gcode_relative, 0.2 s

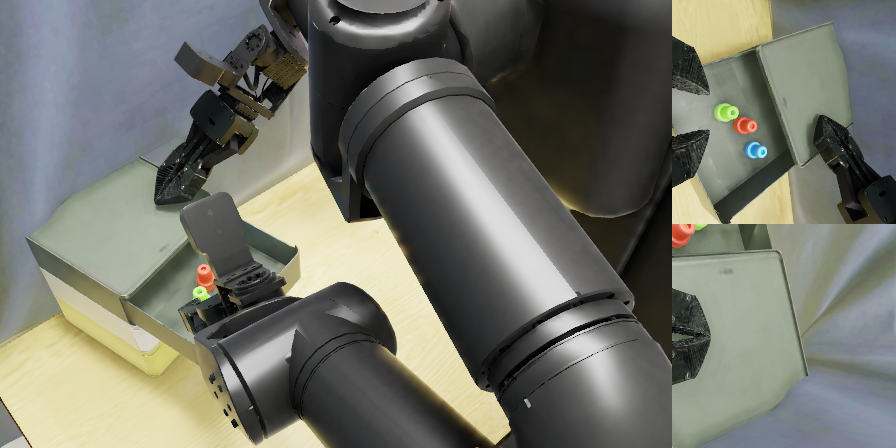R 397 231 224, 8 80 -60, 100 -9 0, 0. L 183 287 268, 70 -13 -70, -18 -98 1, 32. Camera -260 492 972, 47 -43 -77, -67 -74 0

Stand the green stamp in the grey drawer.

T1 G91 G1 X0.0 Y0.0 Z0.0 A-0.1 B0.0 C-0.1 S0.0
T2 G91 G1 X-1.4 Y0.4 Z0.7 A0.0 B0.0 C0.0 S32.4
